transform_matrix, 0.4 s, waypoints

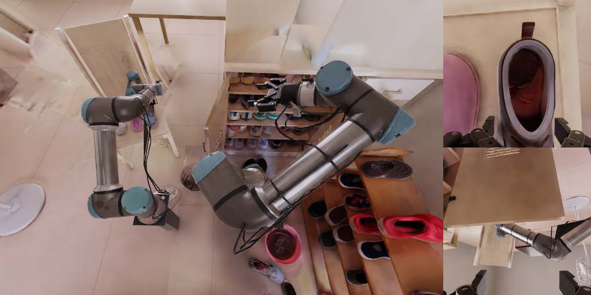R 317 -164 338, 38 82 -44, -91 42 0, 87. L 768 516 -306, -7 -2 -100, 30 -95 0, 78. Camera -199 -47 860, 48 -1 -87, 2 -100 2
right matrix: -0.186 -0.908 0.375 0.317 -0.398 0.419 0.816 -0.164 -0.899 0.003 -0.439 0.338; gripper: 0.087
left matrix: 0.951 0.301 -0.068 0.768 0.300 -0.954 -0.020 0.516 -0.071 -0.001 -0.997 -0.306; gripper: 0.078

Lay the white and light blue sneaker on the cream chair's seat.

right matrix: -0.186 -0.908 0.375 0.317 -0.398 0.419 0.816 -0.164 -0.898 0.003 -0.439 0.338
left matrix: 0.951 0.301 -0.069 0.771 0.300 -0.954 -0.020 0.516 -0.072 -0.002 -0.997 -0.255; gripper: 0.088
